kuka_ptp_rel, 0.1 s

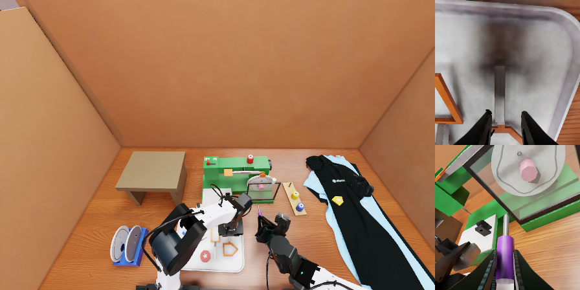R joints 50 57 6 28 32 50, 248 -96 136, 92 25 -31, 4 -82 -58, 15. L joints -44 108 64 -48 2 -46, 222 31 35, -4 -1 -100, 4 -100 1, 27. Camera -41 52 863, 70 5 -71, 3 -100 -3

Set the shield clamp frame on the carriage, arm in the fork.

R: GRIP(0.0)
L: GRIP(25.9)
